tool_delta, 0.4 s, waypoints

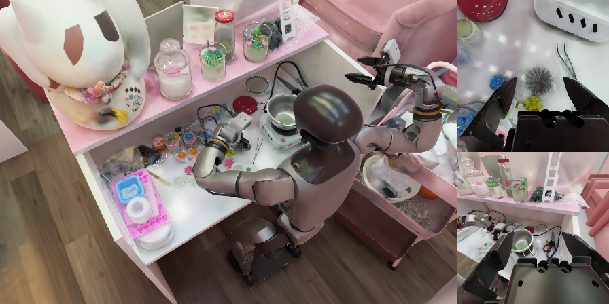R 372 673 718, -78 31 55, 59 5 81, 82. L 50 974 663, 35 86 38, 76 -2 -65, 75. Camera 1005, 1 84 54, 100 -1 0

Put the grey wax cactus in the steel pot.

R500500500 L490499514500499500499
